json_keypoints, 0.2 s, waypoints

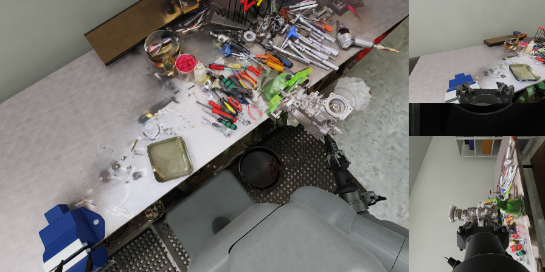R 108 -475 290, 92 -38 4, 2 -6 -100, 18. L 295 443 242, 75 -32 -57, -38 -92 1, 89. Camera 184 6 1103, 22 -16 -96, -59 -80 0
{"right": {"points": [-2.4, -428.9, 285.2, 107.9, -473.9, 309.0, 108.6, -476.1, 271.2]}, "left": {"points": [204.6, 481.7, 310.4, 274.2, 392.8, 242.2, 316.2, 493.8, 241.2]}}

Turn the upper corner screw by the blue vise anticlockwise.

{"right": {"points": [-1.0, -434.0, 316.5, 110.3, -482.2, 309.4, 108.3, -467.0, 275.0]}}
